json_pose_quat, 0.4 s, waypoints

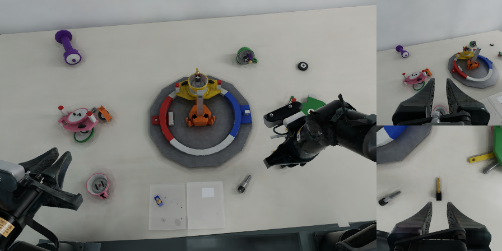R 208 -228 67, 8 0 -100, 36 -93 3, 27. L 173 245 236, 87 -28 -41, -32 -95 -2, 22. Camera 2 0 695, 43 2 -90, -4 -100 -4
{"right": {"position": [0.208, -0.228, 0.067], "rotation": [0.010, 0.982, 0.184, 0.039], "gripper": 0.027}, "left": {"position": [0.173, 0.245, 0.236], "rotation": [0.078, 0.829, -0.140, 0.536], "gripper": 0.022}}

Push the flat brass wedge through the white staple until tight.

{"right": {"position": [0.203, -0.231, 0.060], "rotation": [0.007, 0.983, 0.180, 0.044], "gripper": 0.026}, "left": {"position": [0.173, 0.246, 0.236], "rotation": [0.078, 0.830, -0.138, 0.535]}}
